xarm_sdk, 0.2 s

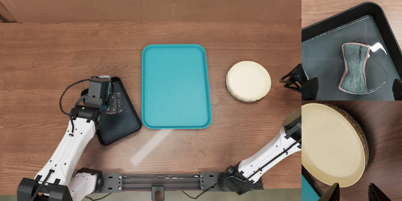R 365 -491 130, 20 32 -93, -54 -75 -38, 31. L 315 209 112, 51 2 -86, 2 -100 -1, 76. Camera 51 32 900, 31 0 -95, -1 -100 -1
right.set_servo_cartesian([365.5, -491.2, 129.7, -157.8, 1.5, -35.0])
right.set_gripper_position(279)
left.set_servo_cartesian([314.6, 208.9, 112.2, -179.5, -30.7, 0.9])
left.set_gripper_position(694)

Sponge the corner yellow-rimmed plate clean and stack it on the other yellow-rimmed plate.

right.set_servo_cartesian([366.4, -493.9, 132.9, -158.1, 0.8, -34.6])
right.set_gripper_position(282)
left.set_gripper_position(699)
